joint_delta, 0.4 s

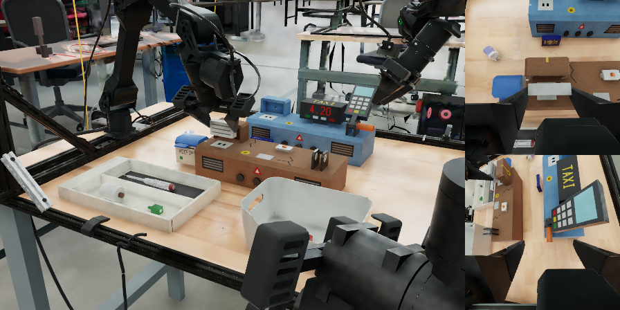R joints -47 85 65 -56 -31 -36, 163 -201 161, -20 50 -84, 96 -6 -27, 79. L joints -19 118 96 -77 -27 -111, -52 99 117, 48 -1 -88, -2 -100 0, 61. Camera -844 -372 426, 81 45 -38, 49 -87 -1

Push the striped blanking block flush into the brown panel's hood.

R500500500500500500501 L500503493506496497459
